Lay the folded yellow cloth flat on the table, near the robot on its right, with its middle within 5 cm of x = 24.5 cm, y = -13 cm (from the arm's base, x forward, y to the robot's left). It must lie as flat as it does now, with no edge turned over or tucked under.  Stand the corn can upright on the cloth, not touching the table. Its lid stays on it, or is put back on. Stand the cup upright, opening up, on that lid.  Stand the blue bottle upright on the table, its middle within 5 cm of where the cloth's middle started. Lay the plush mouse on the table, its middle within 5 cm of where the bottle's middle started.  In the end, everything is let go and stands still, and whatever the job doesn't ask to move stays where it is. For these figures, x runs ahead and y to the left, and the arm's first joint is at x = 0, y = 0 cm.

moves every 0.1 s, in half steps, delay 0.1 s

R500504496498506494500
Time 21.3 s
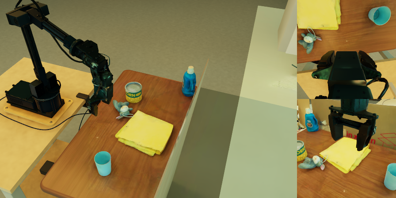C542 R463643400489599501549505587052

R504510494495512486500
R505518486489518478500
R505522482485522473500
R503522480481522473500
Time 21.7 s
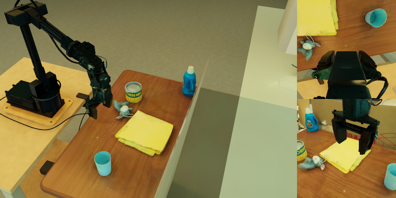C542 R463645398498600495556505582052

R503522478481522473500
R503522478479522473500
R501520480479522475500
R505520484477520477500
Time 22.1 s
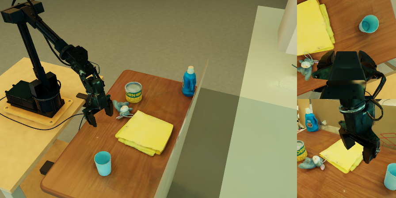C542 R463650394515597481570503571052

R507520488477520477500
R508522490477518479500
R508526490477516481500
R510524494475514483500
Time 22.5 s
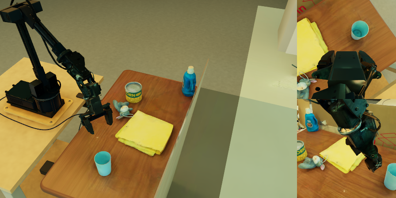C542 R463654390524589461583503556052

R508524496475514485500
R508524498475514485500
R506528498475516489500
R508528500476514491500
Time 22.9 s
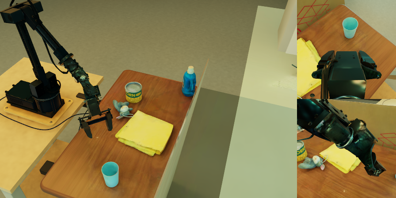C542 R463655387528574438591500541052

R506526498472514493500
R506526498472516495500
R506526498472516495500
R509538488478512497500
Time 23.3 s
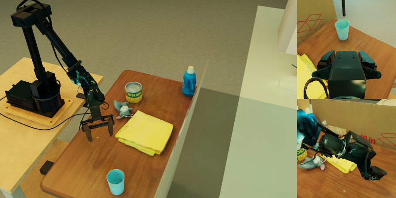C542 R463658385523556421597497526052

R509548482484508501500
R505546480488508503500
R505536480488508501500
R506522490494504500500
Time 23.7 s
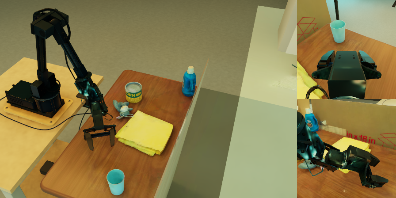C542 R463665382517546413598498519052

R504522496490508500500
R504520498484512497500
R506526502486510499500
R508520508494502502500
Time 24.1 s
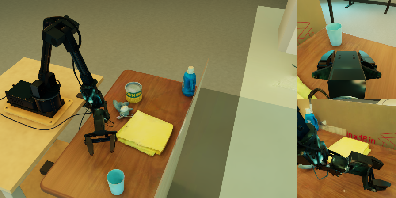C542 R463668380512538408599497512052

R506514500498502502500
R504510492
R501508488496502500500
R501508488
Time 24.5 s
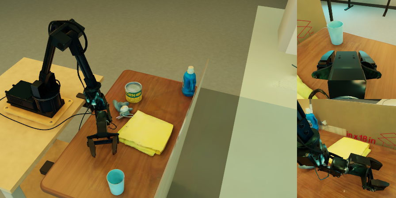C542 R464670380511536407599498511052

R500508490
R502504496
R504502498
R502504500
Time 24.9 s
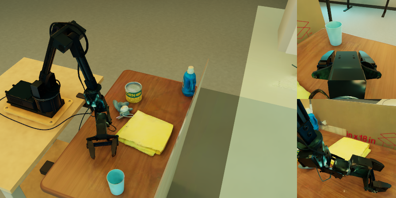C542 R464670379510535407599498510052

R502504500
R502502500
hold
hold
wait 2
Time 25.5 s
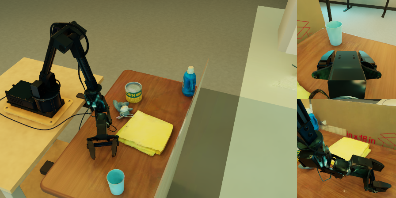C542 R464671379510535407599498510052

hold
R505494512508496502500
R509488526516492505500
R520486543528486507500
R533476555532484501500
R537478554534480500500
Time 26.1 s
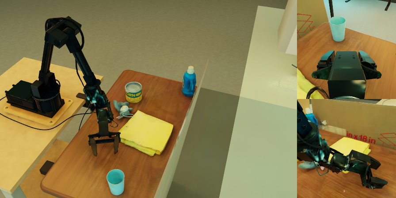C542 R466670382512546412599501514052

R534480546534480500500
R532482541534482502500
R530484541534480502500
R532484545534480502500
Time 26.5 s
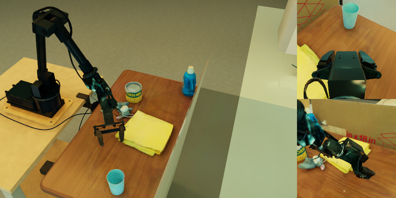C542 R470668390517567428596503526052

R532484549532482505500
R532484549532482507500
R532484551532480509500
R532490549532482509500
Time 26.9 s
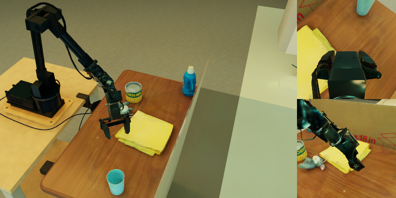C542 R475667397517584448593505538052

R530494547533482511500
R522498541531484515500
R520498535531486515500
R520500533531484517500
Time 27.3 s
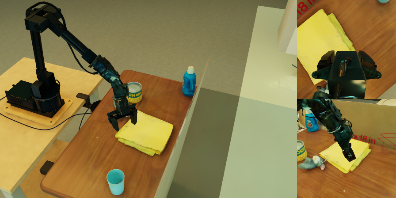C542 R480665405514594470587502549052

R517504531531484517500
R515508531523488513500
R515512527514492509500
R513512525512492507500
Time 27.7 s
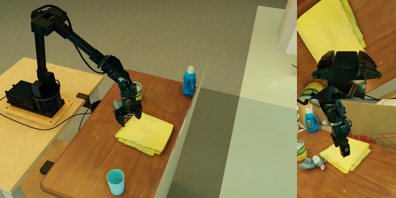C542 R483666410506599488582502557052

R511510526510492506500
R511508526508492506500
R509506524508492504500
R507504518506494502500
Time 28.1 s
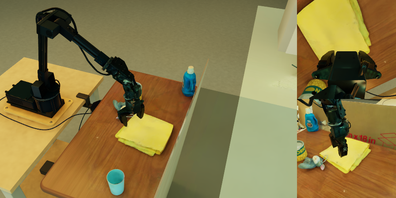C542 R485668412502600493580503560052

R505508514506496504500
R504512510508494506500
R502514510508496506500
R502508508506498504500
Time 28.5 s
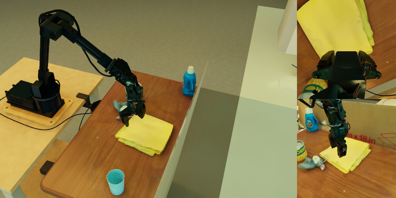C542 R486670414499600497578503563052

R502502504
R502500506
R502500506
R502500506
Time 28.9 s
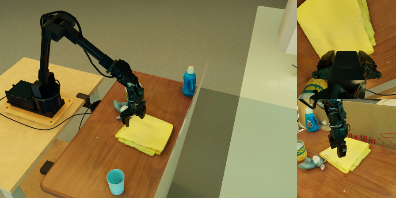C542 R486670414497600498578503563052

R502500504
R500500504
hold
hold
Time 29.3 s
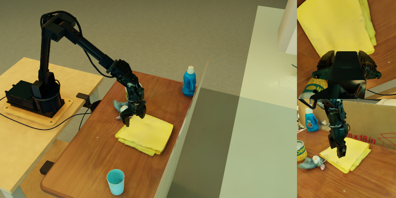C542 R486670414498600499578502563052

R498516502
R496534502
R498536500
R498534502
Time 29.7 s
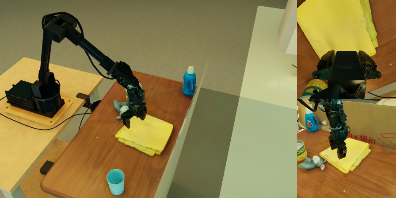C542 R487673414498600499578502563052

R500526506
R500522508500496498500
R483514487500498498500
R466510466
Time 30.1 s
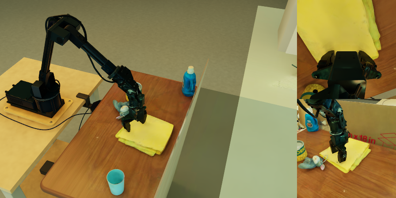C542 R487677414499600499577501564052

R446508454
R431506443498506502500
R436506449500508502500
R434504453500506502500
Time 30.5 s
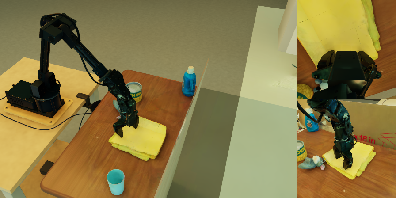C542 R479677407500600499575500566052

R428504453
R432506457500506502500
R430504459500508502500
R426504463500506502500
